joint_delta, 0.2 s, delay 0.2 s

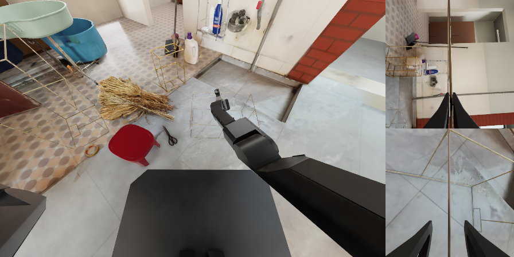R joints -37 -3 26 -35 9 -27 45, 722 -177 199, 59 -41 -70, -5 -88 48, 39. L joints 12 -46 61 85 107 40 -62, 458 669 633, 100 -7 6, -6 1 100, 4. Torso joints 320. Base. Camera 218 26 773, 50 1 -87, 0 -100 -1

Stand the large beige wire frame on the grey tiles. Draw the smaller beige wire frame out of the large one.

R502501504489517500537501 L497500500495495503500496
